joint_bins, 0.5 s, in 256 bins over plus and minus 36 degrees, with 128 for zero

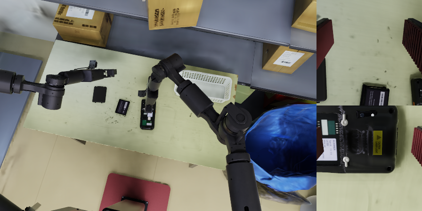R joints -4 82 18 -36 91 78 -50, 516 -8 48, -3 15 -99, 99 15 0, 74. L joints -16 38 13 -112 -66 58 -107, 581 183 182, 51 -18 -84, 8 -96 26, 61. Camera 149 -137 1238, 29 6 -95, 21 -98 0

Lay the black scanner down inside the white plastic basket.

124 132 128 133 126 124 126 219 128 128 128 128 128 128 128 186
